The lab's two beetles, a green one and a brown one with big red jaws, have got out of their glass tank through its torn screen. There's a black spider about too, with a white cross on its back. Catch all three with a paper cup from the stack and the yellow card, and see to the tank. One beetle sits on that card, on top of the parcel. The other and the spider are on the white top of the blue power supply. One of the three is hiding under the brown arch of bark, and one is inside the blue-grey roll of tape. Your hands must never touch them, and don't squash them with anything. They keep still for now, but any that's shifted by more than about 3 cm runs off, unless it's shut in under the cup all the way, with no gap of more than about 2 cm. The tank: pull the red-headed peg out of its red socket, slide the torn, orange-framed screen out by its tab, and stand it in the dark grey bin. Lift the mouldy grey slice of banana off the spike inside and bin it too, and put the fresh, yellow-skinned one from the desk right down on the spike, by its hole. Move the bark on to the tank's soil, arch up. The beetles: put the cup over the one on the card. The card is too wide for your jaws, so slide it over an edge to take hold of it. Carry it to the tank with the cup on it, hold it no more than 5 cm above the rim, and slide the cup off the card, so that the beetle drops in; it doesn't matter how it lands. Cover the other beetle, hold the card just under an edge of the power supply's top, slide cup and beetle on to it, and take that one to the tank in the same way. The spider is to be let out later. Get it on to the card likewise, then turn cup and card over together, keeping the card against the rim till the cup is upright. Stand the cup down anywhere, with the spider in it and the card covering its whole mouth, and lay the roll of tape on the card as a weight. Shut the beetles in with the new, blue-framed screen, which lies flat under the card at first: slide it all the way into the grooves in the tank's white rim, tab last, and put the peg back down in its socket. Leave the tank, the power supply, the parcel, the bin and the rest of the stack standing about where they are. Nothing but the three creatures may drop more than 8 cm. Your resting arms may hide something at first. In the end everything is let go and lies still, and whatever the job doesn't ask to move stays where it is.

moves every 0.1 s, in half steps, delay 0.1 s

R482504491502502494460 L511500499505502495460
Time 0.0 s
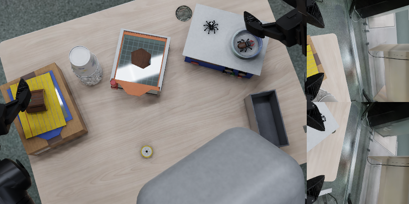C581 R564763358455559568584501554093e592721230 L408762309498559581600499503093e461722190

R465508484501504488460 L521500498511504491460
R437512472500504484460e498498477 L527508491512504485460
R430510468504506478460e501498480 L532510490515504483460e495494459
R432508467503502482473 L528510489514502485464e483490456
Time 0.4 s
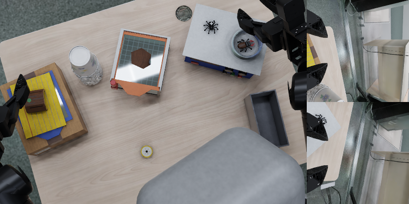C581 R558765355466562571587491549050e590721227 L413761309505551586600491500051e463722188

R432510469502502484484 L525514484509504488474
R431510471505504483494 L534510491512506485486
R418510465504504485500e487502496 L534508491517506484500
R446506477503502490500e510500509 L519510491509502490500e481490470
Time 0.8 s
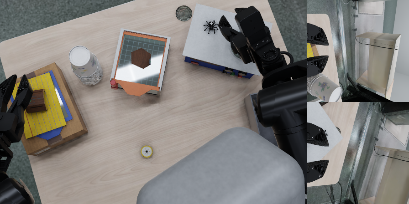C581 R544768349480564574587477544030e586721224 L421761308514538591598480493020e462721181

R447500481505500497500 L522512489506502487500e474488466
R443500482511506499500 L534508489511506484500
R422510468510504501500 L543514487512504480500
R451514474e504500499 L525512490508502488500e489492480
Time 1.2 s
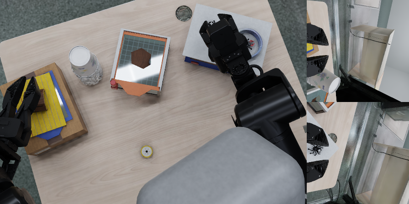C581 R535767346482560578587473540029e584721222 L425762307519530593595472490020e460720178

R452508478506502508500e515498500 L527512491506502487500e480490476
R444498485514504510500 L541516486505504481500
R426510469511504513500 L552518485506502477500
R427510470513504520500 L557516482505500472500e505494481
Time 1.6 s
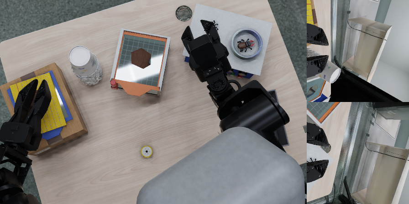C581 R524767343482552583590475536029e583721219 L432763306523522595591461487020e460719175

R428506474518504526500e507498491 L564518480505500468500e501492475
R454514477510502515500e519500507 L547522482500502479500
R454514479510500515500 L550518483498502477500
R442496486518502526500 L561516482499500466500e507494483
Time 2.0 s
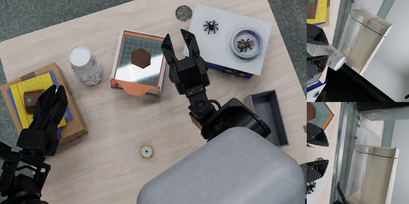C581 R512767339478540589594485530029e582721217 L442765303526514595582445485020e462718172

R455508481508500517500 L548516484498500477500e491492481
R453510481506500516500e503506528 L544522483495500480500
R438494483512504524500e493508540 L552518483497500472500
R445504481508498517500 L548520484496500476500e495494488
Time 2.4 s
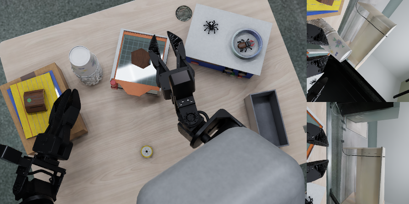C581 R503766336475527593596498527029e580721219 L451767300528510595571431486020e462717169

R444506476499498512500 L539518488495498480500e485494488
R439502473494500515500 L543520487496500478500
R427500465491500516500e481504530 L552522485496500476500
R437502466480498505500e495504526 L553526488496498470500
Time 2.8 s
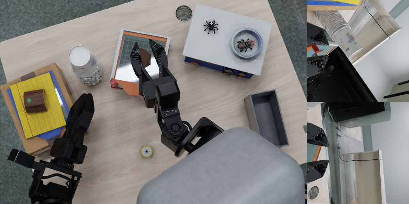C581 R491767331472525593596509526029e576722223 L460771298528507596558420488020e463717168

R442504463470494496500 L559530489496498464500e499502504
R455490469471494494500 L560536492494498463500e493504509
R464490473469494492500e495502526 L560538494493500465500
R472490480469494492500e493502542 L556536499494498463500
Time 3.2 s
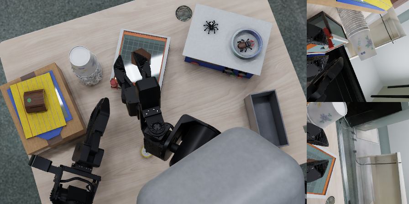C581 R482771323472547584596510527029e574722227 L471776296527503596537407492020e465717169

R477488485470494490500 L553536504494496463500
R483492485471494486500 L546534504493496465500e499510527
R484490489472496488500 L545534504493496467500e490510528
R484492491470496488500e479492585 L541532501494500478500
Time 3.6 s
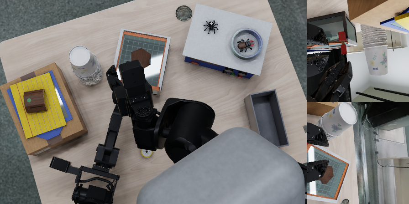C581 R478772318474568568595507529029e571722236 L480783297524500597511401497020e468719174

R486494492471494486500e476486593 L533522501497500482500
R488496492473492484500 L516510502499498489500
R489500489471492484500 L506504502e480500505
R485500488469494485500e471466592 Le470500502
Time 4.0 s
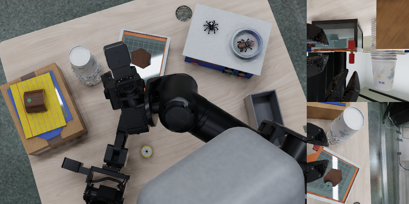C581 R476772313480585549595504531029e566719252 L485787297523500597500400500020e468720178

R487498494475496485500e474462586 L507502498
R496500501487496488500 L506502500
R497502497486496490500
R493504488482496491500
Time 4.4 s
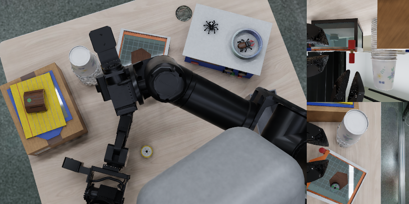C581 R474773311487593533594502534029e561713266 L485787297523500597500400500020e465720178

R491500493484496491500 Le474498503
R493500494484496491500e484462552 Le472498503
R493502494486496490500e482460551 L507502496
R501502504496498493500
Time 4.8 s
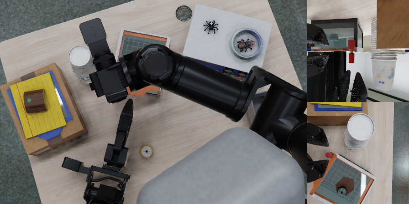C581 R472773307491598519593502536029e558707274 L485787297524500597501400499020e462720179

R505500505
R504502501
hold
hold
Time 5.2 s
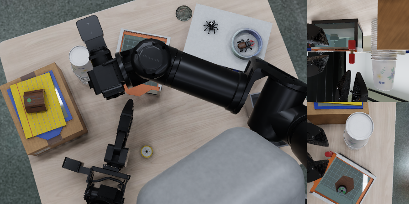C581 R472773308493598518593500536029e556705277 L485787297523500597500400500020e462720178

hold
hold
hold
R502514499
R502526499
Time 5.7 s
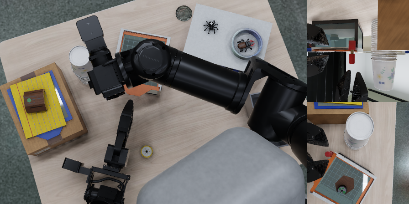C581 R472774308493598518593500537029e557705278 L485787297523500597500400500020e462720178

R506524500
R506522500e509486521
R502520501e509482527
R507518506
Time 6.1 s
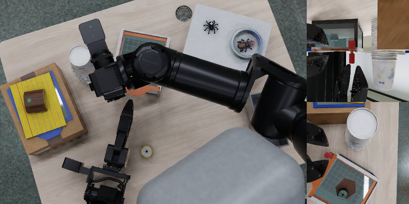C581 R472778307492598517593501536029e558704279 L485787297523500597500400500020e462720178

R503514503
R501512502
R501512502e503484519
R502514501e504480524
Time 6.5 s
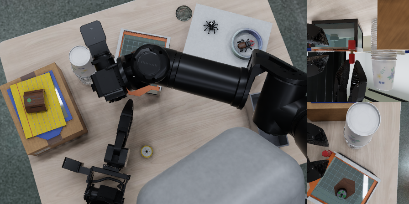C581 R473781307493598518593501536029e558703281 L485787297523500597500400500020e462720178

R505512505
R501506502501498498470
R499502502500500500470
R498498499499500502480
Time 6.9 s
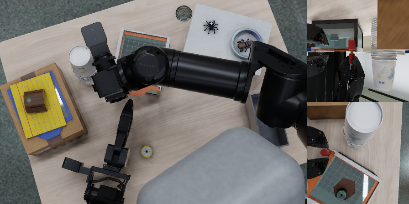C581 R473783308493598518593500536017e558700283 L485787297523500597500400500020e462720178

R498498499500500500486
R498500499500500500486
R498500499500500500486
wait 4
R500492500
R500484500
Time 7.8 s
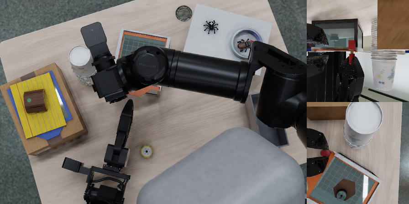C581 R473783308493598518593500536014e558700283 L485787297523500597500400500020e462720178

R498478499
R499476502e508482523
R499472502e509476527
R499468502
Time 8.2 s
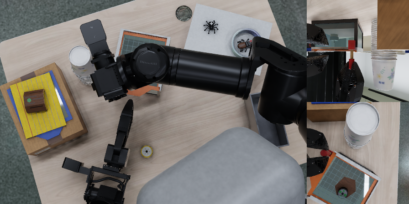C581 R473779308493598517593500536014e559699285 L485787297523500597500400500020e462720178

R501464502
R501462502
R499474504e505480518
R499490504e504484516
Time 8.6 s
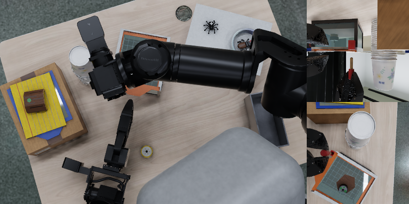C581 R473772307493598518593500536014e560696288 L485787297523500597500400500020e462720178

R503498503
hold
hold
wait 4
L505502514
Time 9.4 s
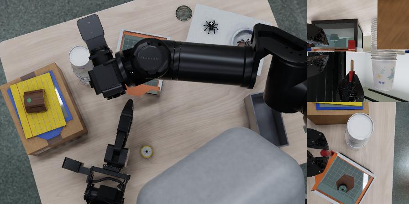C581 R473772308493598518593500536014e561695290 L485787297523500597500400500020e462720179

L508504525
L507502521
L506504516
L506504514e489502518
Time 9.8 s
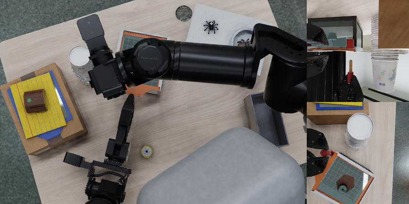C581 R473772308493598518593500536014e561695290 L486787301523499597500400499020e462721182

L508502517e486502519
L509504511
L507506506
L502504507
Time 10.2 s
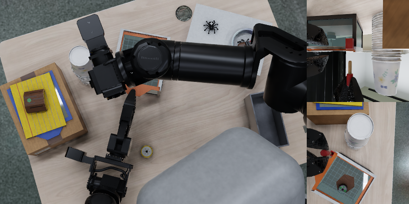C581 R473772308493598518593500536014e561695290 L487787304523499597500400499020e461721184

L505502512
L505502512
L503502505500500500480e491500510
L502504499500500500480e488500505
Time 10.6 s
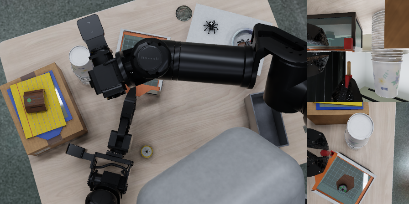C581 R473772308493598518593500536014e561695290 L487787306523499597500400499017e461722186

L505504497500502500487
L502502499
L502502499
hold
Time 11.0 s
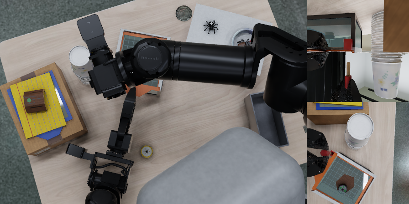C581 R473772308493598518593500536014e561695290 L487787306523499597500400499003e460722187

hold
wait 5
L498500483
L497500466
L493500448
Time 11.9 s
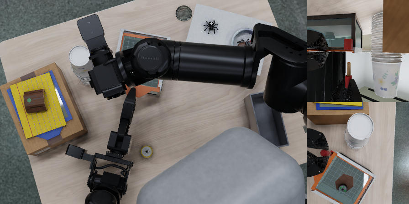C581 R473772308493598518593500536014e561695290 L487787304523499597500400499003e459721185

L490500439
L486502430
L483500427
L483500439
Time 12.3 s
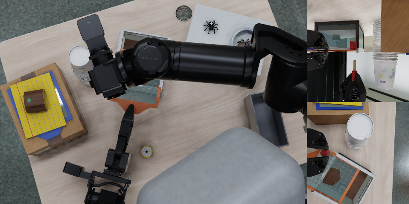C581 R473772308493598518593500536014e561695290 L485787292524499597500400499003e457719177

L483500439
L481500433
L481500441
L481500449
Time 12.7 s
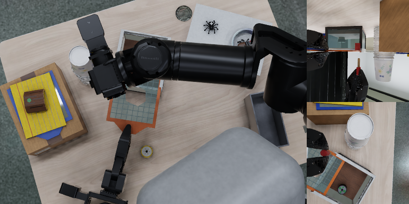C581 R473772308493598518593500536014e561695290 L484787279524499597499400499003e455716169

L482500453
L483500456
L484500467
L485500477
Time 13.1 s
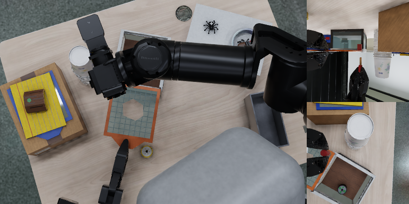C581 R473772308493598518593500536014e561695290 L482787270524499597499400499003e454713164

L486500482
L488500484
L488500484
L488498484
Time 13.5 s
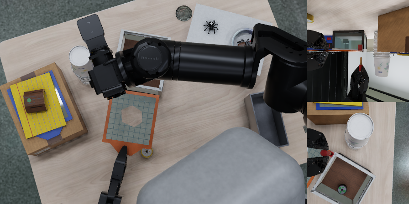C581 R473772308493598518593500536014e561695290 L481787266524499597499400500003e453712162

L487496486
L489496489
L488496492
L488496497
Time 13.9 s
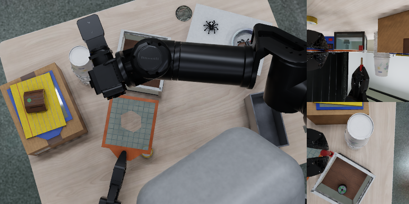C581 R473772308493598518593500536014e561695290 L481788263524500597499400500003e453711161

L489496501
L491496502
L491496502
L491496502
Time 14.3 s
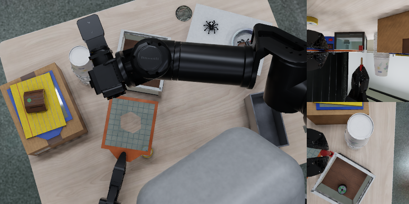C581 R473772308493598518593500536014e561695290 L481788263524500597500400500003e453711160

L493496502
L496498501
hold
hold
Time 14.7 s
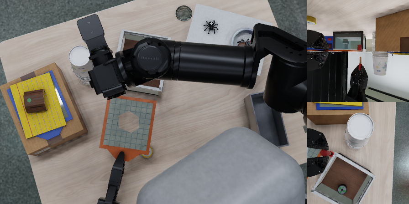C581 R473772308493598518593500536014e561695290 L480787263523499597500400499003e453711160

hold
R502510499
R503518497
R505524497
R507524496e503488511
R505518497e502482515
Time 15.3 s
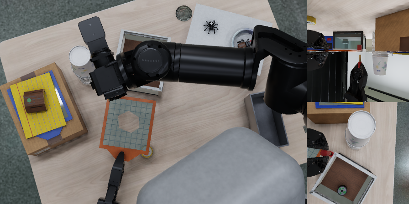C581 R473774307493598518593500536014e561695289 L480787263523499597500400499003e453711160

R505506504
hold
R500506500
R499512498
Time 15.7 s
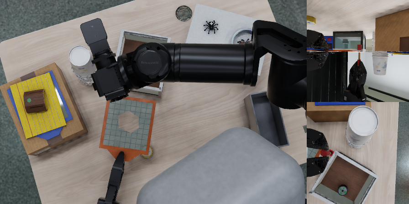C581 R474776307493598518593500536014e561693291 L480787263523499597500400499003e453711160

R498512499
R499514498
R499516498e494490507
R499514498e495486509
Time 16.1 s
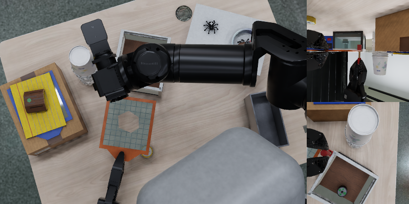C581 R474778307493598518593500536014e561693291 L480787263523499597500400499003e453711160

R501506502
hold
hold
hold
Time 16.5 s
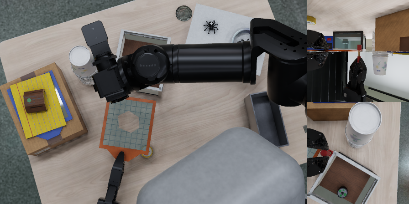C581 R474779307493598518593500536014e560692292 L480787263523499597500400499003e453711160

R498514499
R498528499
R501520498500500500516
R502508499500500500516
R500502500500500500514 L501488488498502501498
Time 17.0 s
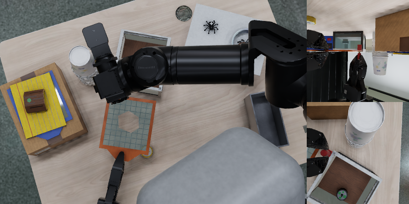C581 R474783307493598518593500536019e560692291 L480787263523499597500400499003e452710160

R499502498500500500506 L501474475495506503498
R499482498 L511448482489514503498
R499460498e508480517 L521430500482522505498
R515454506501498502540e530478525 L527416507484526506498
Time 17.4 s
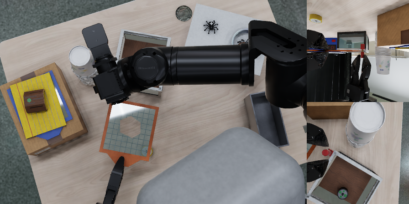C581 R474781307494598518593500536029e561692292 L480782260530508595503400507003e446704154

R538464519505494504540 L527416507486526506498
R539480515504496501540 L523434506488520505498
R545488517505496504536 L523442506489518503498e458458493
R557492520509494507524 L526444505487520503498e459458497
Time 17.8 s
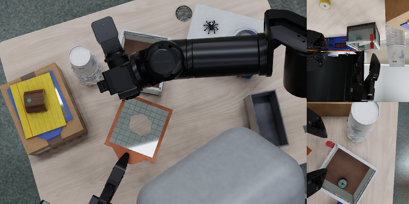C581 R480775309491598520592500539072e569689296 L485769261543520588509402518003e432692150

R572498526509494505514 L521438508488520505498
R543500510503496503505 L513458506495512505498
R543502510503496503500 L519462505493512504498
R556500515507492504500 L528460505486518505498
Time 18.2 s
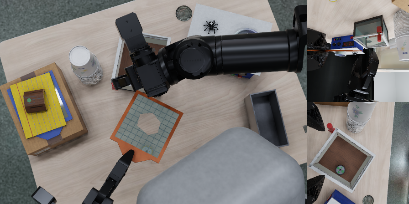C581 R491774314487596525591501542092e582688297 L488760262551529581515404525003e424685151

R575502523508494502500 L530442510488522505498
R545502510504496501500 L519462507495514505498
R545502510505496504500 L525466509495514505498
R556500513507492506500 L533470507488516507498
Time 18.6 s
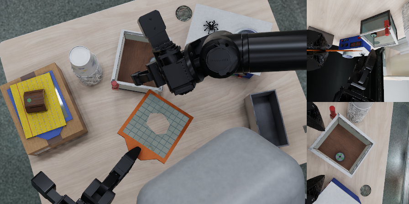C581 R502774318484594529589501545092e594685297 L492753263559538572521407531003e417680155

R577504521508494502500 L537452516492520508498
R545500510504496501500 L524466511496514505498
R543500508503496503500 L527472514496514507498
R554500515507492506500 L539478511489516509498
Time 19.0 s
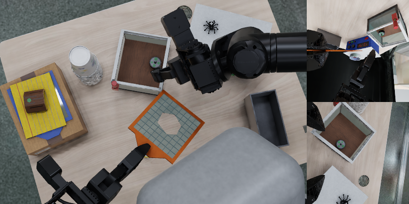C581 R513774321480593532587502548092e606682295 L498748264563546562530411536003e413681160

R577504523508494502500 L549464518492520508498
R547502511 L534474513496514505498
R545500510506496502500e542492476 L536478518498512506498
R555500513507492506500e555486467 L548486513491516510498
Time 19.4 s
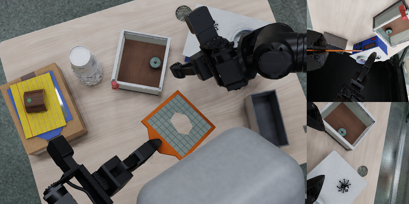C581 R524774325476590536585501553092e617678290 L505745266566556550541417539003e414688167

R577502523507496504500 L559476520493520509498
R546498515506498502500 L539480517499514504498
R542498512505496504500 L539490517496512505498
R552498514507492506500 L550500516492516512498
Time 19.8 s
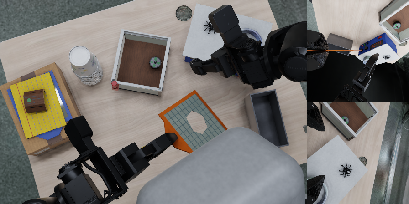C581 R535773329471587539583502556092e627674285 L513743269567563540550423539003e419699177

R579504524508496502500 L565490522493520511498
R547502511 L543490516496514505498
R547502511504496501500 L545494519498514508498
R556500515507494504500 L557504518492520514498
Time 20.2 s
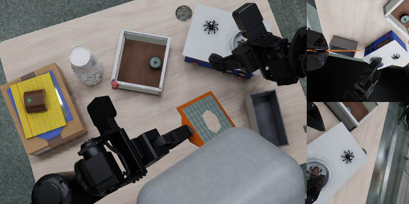C581 R546774332469585542581501558092e633670280 L521743272566569531558428537003e426708189

R569504519508496502500 L567496520493520511498
R553504510 L565500522494520513498
R544502512504498501500 L566510522493524517498
R532502511 L561506521494520513498
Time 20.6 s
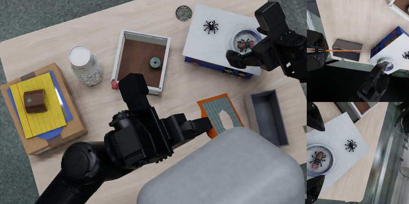C581 R556773336465582545579500561092e638666276 L533745275561577517570437533003e436714206

R522506502 L557514520496520515498
R506502500 L559526518495522517498e537478608
L553522517498520514498e522470600
L543536516500516515498
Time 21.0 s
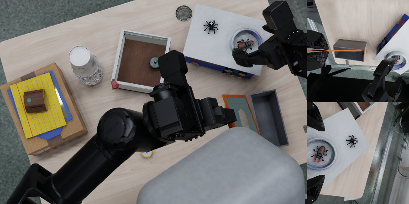C581 R559774336465582545579500561092e640664274 L545748279555583505580446525003e446714225

L546548513498516514498
L541542509499512512498e527474561
L535546510500506506498e512476547
L525554507
